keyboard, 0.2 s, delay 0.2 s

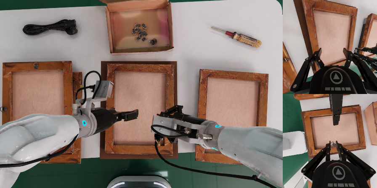R 73 758 -33, -42 90 12, 15 -6 99, 22. L -47 781 -7, 38 91 13, 92 -38 -6, 87. Camera 856, 1 100 7, 100 -1 0

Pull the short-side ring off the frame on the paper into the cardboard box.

R> d2 r1 w40 i1 e11 j4 x22 L> a13 f6 s8 j2 z8
